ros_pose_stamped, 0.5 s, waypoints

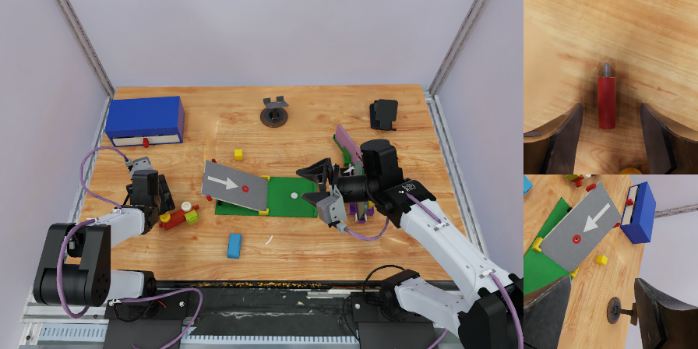R 222 -77 230, 7 94 -33, 50 25 83, 59. L 285 329 19, 67 24 -70, 35 -94 1, 51. Camera -196 -4 958, 52 2 -85, 1 -100 -2
right_pose: {position: {x: 0.2218, y: -0.0773, z: 0.2298}, orientation: {x: -0.233, y: -0.781, z: -0.566, w: 0.121}}
right_gripper: {position: 0.0589}
left_pose: {position: {x: 0.2852, y: 0.3291, z: 0.0187}, orientation: {x: -0.908, y: -0.164, z: -0.380, w: 0.064}}
left_gripper: {position: 0.0509}

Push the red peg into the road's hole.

right_pose: {position: {x: 0.2218, y: -0.0773, z: 0.2297}, orientation: {x: -0.233, y: -0.781, z: -0.566, w: 0.121}}
right_gripper: {position: 0.0597}
left_pose: {position: {x: 0.2841, y: 0.3316, z: 0.0168}, orientation: {x: -0.910, y: -0.166, z: -0.374, w: 0.067}}
left_gripper: {position: 0.0086}
